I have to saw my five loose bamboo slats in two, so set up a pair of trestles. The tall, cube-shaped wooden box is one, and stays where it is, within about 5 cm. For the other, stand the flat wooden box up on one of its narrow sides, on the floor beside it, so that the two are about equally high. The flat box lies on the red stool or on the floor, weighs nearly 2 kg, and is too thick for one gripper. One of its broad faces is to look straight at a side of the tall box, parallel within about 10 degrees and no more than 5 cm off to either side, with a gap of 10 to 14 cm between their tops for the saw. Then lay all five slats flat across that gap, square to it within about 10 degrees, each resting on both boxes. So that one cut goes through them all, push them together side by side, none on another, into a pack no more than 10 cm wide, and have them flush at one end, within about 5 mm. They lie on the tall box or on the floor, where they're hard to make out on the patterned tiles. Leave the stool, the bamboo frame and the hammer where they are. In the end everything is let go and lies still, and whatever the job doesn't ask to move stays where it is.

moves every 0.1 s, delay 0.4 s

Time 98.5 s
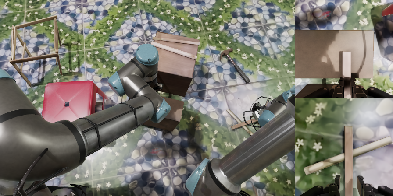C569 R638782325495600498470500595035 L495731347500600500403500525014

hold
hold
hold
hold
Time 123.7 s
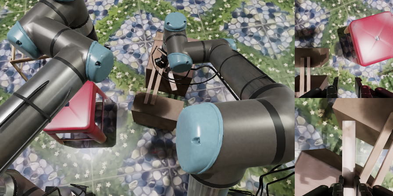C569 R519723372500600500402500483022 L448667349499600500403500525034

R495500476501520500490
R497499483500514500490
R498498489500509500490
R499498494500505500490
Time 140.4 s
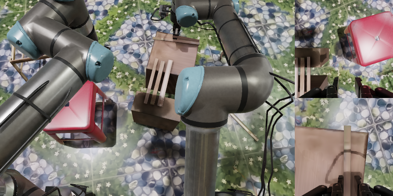C569 R530722420500600500516500599025 L448667349499600500403500525034

R500505499
R500505499
R500506499
R501506499
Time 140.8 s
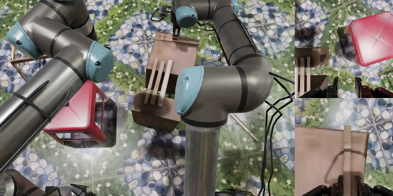C569 R530724420500600500516500599025 L448667349499600500403500525034

R501506500
R501505500
R501505500
R501505500
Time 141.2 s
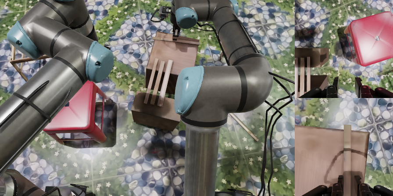C569 R530724420500600500516500599025 L448667349499600500403500525034

R500505500
R500505499
R500505499
R501505499
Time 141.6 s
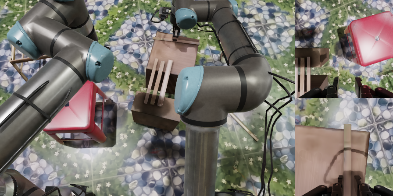C569 R530725420500600500516500599025 L448667349499600500403500525034

R501505499
R501506500
R501506500
R501506500
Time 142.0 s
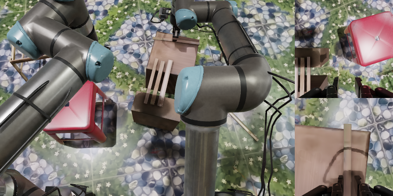C569 R530726420500600500516500599025 L448667349499600500403500525034

R501506500
R501505499
R501505499
R501505499
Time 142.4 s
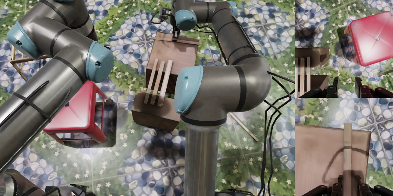C569 R530727420500600500516500599025 L448667349499600500403500525034

R501506500
R501506500
R501506500
R501506500
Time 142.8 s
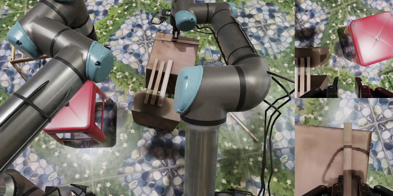C569 R530728420500600500516500599025 L448667349499600500403500525034

R501505499
R501505499
R501505499
R501504500
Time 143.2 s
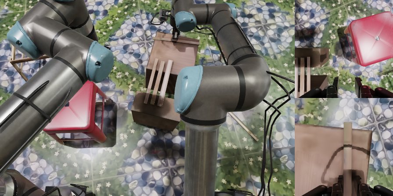C569 R530729420500600500516500599025 L448667349499600500403500525034

R501504500
R501504500
R501503500
R501503500
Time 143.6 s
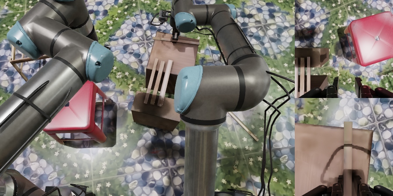C569 R530730420500600500516500599025 L448667349499600500403500525034

R501503500
R501503500
R501503499
R500502499
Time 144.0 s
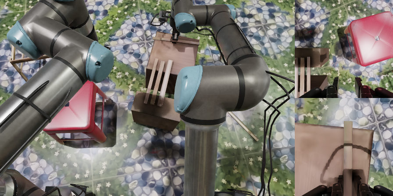C569 R530731420500600499516501599025 L448667349499600500403500525034

R500502499
R500500500
hold
R500499500
R500498499
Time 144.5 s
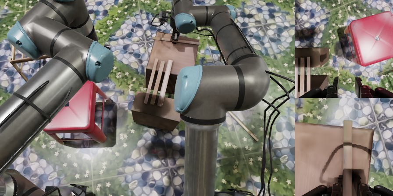C569 R530731420500600500516500599025 L448667349499600500403500525034

R500497499
R500497499
R500497499
R500496498
R500496498
R500496498
R500496498501500500475
R500496499501500500475
R500496500501500500475
R499496500
R499496500500500500484
R499497501500500500486
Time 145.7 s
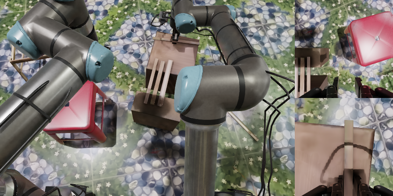C569 R530731419500600499516501599025 L448667349499600500403500525034

R499498501500500500486
R500499501500500500486
R500499501
hold
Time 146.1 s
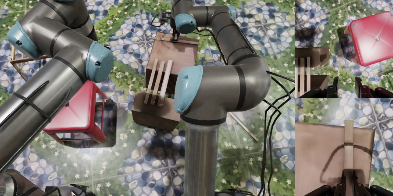C569 R530731419500600500516500599014 L448667349499600500403500525034

hold
hold
hold
hold
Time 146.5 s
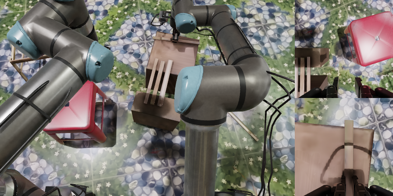C569 R530730419500600500516500599014 L448667349499600500403500525034

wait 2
R500499499
R500497499
R500493499
R500489499
R500482500
R500477500
R500473501
R500471500
R500477500
R500484500
R500490500
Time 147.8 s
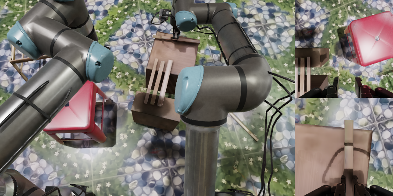C569 R530727419500600500516501599014 L448667349499600500403500525034

R500494501
R500496501
hold
hold
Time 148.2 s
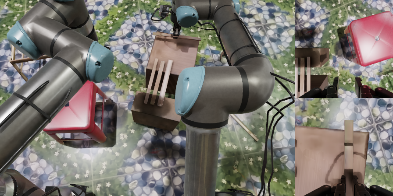C569 R530722419500600500516500599014 L448667349499600500403500525034

hold
hold
R500502500
R500502500
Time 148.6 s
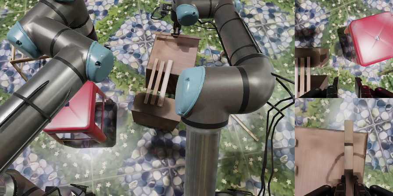C569 R530720419500600500516500599014 L448667349499600500403500525034

R500502500
R500502499
R500502499
R500502499
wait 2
R499501498500499500490
R499500495500496500490
R498500490500491500490
R496498484500485500490
R495496477501480500490
R494496469501474500490
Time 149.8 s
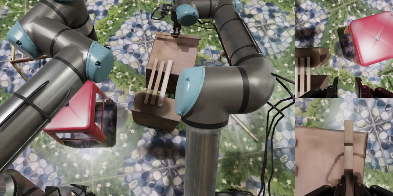C569 R530721419500600500516500599014 L448667349499600500403500525034

R493496461501469500490
R492496454501464500490
R492497448500461500490
R492498442500458500490
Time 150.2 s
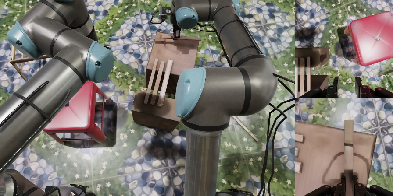C569 R529721415500600499505501600014 L448667349499600500403500525034

R492499437500455500490
R493500432500454500490
R493500429501453500490
R494501427501453500490
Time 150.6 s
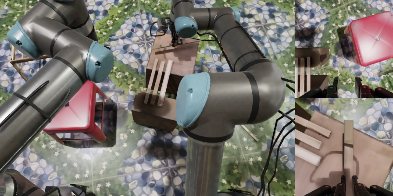C569 R527721405500600500477500597014 L448667349499600500403500525034

R494502427501454500490
R495503428501456500490
R496504430500459500490
R497505434500462500490
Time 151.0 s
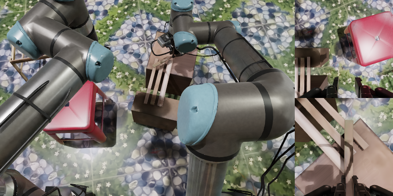C569 R526721389500600499442501582014 L448667349499600500403500525034

R498505441500466500490
R498504449500471500490
R499503459501477500490
R499501470501483500490
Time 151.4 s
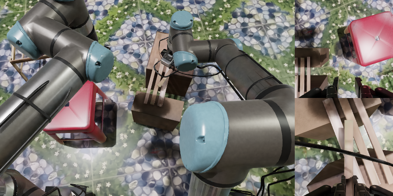C569 R524723371500600500417500555014 L448667349499600500403500525034

R499500481501489500490
R500499489501494500490
R500499495500497500490
R500498498
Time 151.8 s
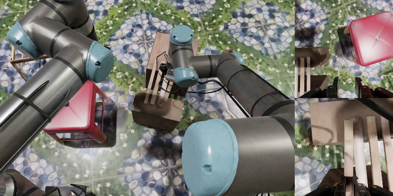C569 R524724358500600499405500533014 L448667349499600500403500525034

hold
hold
R500498501
hold
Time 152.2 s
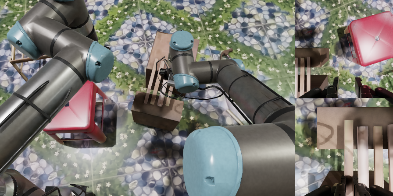C569 R524724355500600500403500526014 L448667349499600500403500525034

hold
hold
hold
hold
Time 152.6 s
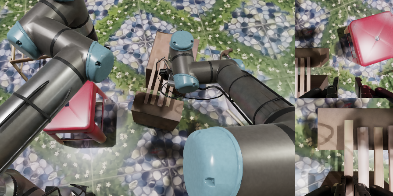C569 R524724354500600499403500526014 L448667349499600500403500525034

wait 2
R500507500
R499513500
R499519501
R499521500
R499520499
R500519499
R500515499500500500514
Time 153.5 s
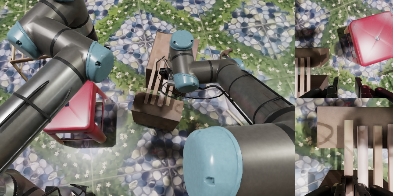C569 R524724355500600500403500526014 L448667349499600500403500525034

R500511498500500500510
R500507498500500500510
R500505498500500500510
R500504498499500500509
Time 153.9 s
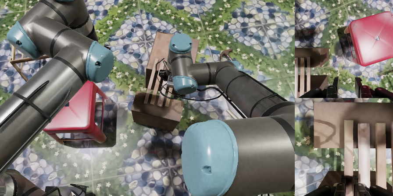C569 R523729356500600500403500526014 L448667349499600500403500525034

R500503498
R500503499
R500502499
hold
